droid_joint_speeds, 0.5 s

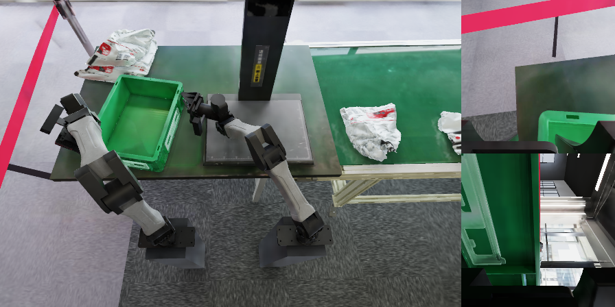R joints 34 154 115 38 -38 -90, 560 209 112, 31 95 -1, 2 1 100, 40. L joints 35 99 83 -43 -31 -38, 292 538 148, 6 69 -73, 99 -12 -3, 52. Camera -140 34 914, 47 -2 -88, -2 -100 1

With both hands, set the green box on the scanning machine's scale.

[0.08, 0.00, 0.01, -0.01, 0.04, 0.01, 0.42, 0.00, 0.04, -0.27, 0.34, 0.04, 0.05, 0.29]
